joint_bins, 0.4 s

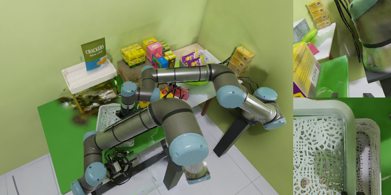R joints 150 -36 41 -102 -90 -91, 314 514 136, 6 11 -99, -47 -87 -12, 13. L joints 162 -73 105 -61 -118 12, 85 589 173, 19 -88 -43, -92 -1 -39, 32. Camera -256 701 1144, 52 -30 -80, -50 -87 0

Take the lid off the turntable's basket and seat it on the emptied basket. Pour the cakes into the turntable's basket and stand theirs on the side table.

128 121 145 117 128 127 0 128 128 128 128 128 128 94
